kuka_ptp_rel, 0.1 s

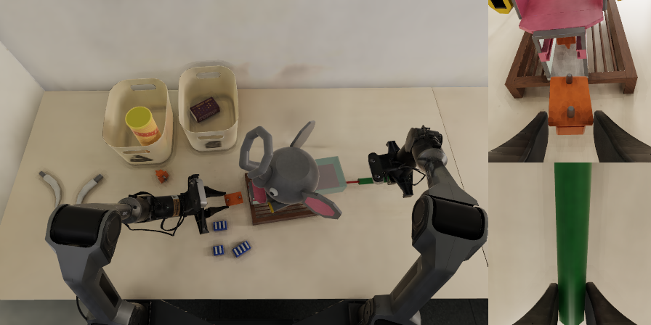R joints -14 116 -79 -2 56 -110, 367 -408 57, -1 -6 -100, 100 9 -1, 18. L joints -9 112 -37 77 -54 -11, 296 81 70, 26 -83 -50, -96 -22 -15, 33. Camera 21 8 915, 42 1 -91, 0 -100 -1

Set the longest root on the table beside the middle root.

R: GRIP(2.2)
L: PTP_REL {A1 -1.61, A2 -2.54, A3 1.43, A4 -2.77, A5 4.12, A6 2.47}
L: GRIP(26.3)
